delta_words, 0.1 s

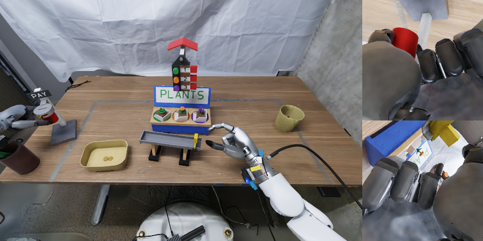R 93 459 357, -94 26 21, -22 -1 -98, 40, tips -73 -140 220, -71 -190 221, -31 -144 124, -10 -148 122, 4 -150 110. L -551 494 475, 47 78 42, -70 3 72, 44, tips -55 135 228, -54 191 229, -23 143 133, -4 147 129, 10 155 118. Camera 612, -1 73 69, 100 1 0

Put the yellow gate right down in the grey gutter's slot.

R right 6 up 7 near 1 tipaway 0 open 3t500500500i500500500m500500500 L left 1 up 1 tipaway 0 close 44t500500500l500500500
